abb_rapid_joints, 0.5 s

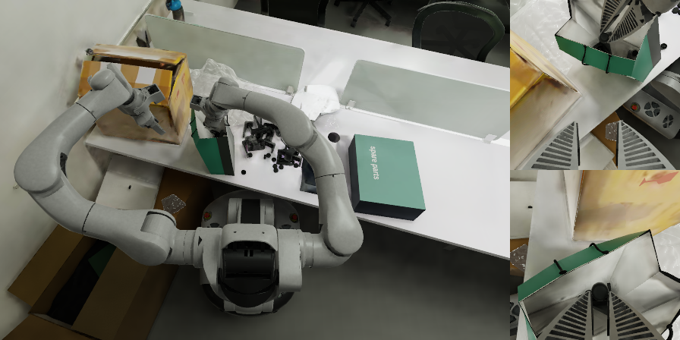R joints 25 9 -113 -58 90 -55 17, 604 192 207, 32 28 -91, 93 -29 24, 19. L joints -70 68 144 -109 -49 61 -59, 502 357 318, 24 -13 -96, -80 -59 -12, 47. Camera -199 -8 1294, 47 0 -88, 2 -100 2
T_ROB_R: MoveAbsJ [25.0,8.6,-112.6,-57.9,90.3,-55.0,16.6], vmax, fine, tool0;
T_ROB_R: g_MoveTo 19.0;
T_ROB_L: MoveAbsJ [-69.8,68.5,143.9,-108.6,-48.6,61.5,-58.9], vmax, fine, tool0;
T_ROB_L: g_MoveTo 46.9;

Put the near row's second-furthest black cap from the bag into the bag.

T_ROB_R: MoveAbsJ [21.2,10.4,-112.6,-53.9,86.4,-54.0,18.0], vmax, fine, tool0;
T_ROB_R: g_MoveTo 0.0;
T_ROB_L: g_MoveTo 48.5;
